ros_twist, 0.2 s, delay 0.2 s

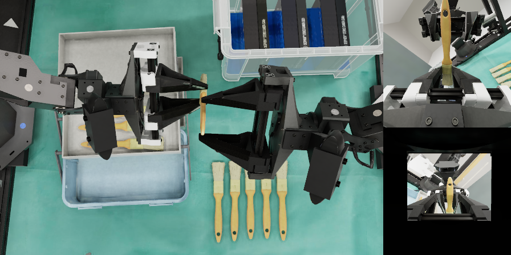R -52 -10 329, 5 100 3, 78 -6 63, 47. L -2 2 278, 0 -100 -2, -77 1 -64, 19. Camera -150 0 799, 18 3 -98, 1 -100 -2

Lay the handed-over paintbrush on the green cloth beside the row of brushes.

right_twist: {linear: {x: 0.001, y: -0.001, z: -0.004}, angular: {x: 0.02, y: -0.01, z: -0.01}}
right_gripper: {position: 0.002}
left_twist: {linear: {x: -0.005, y: -0.001, z: -0.004}, angular: {x: 0.01, y: -0.03, z: -0.02}}
left_gripper: {position: 0.003}
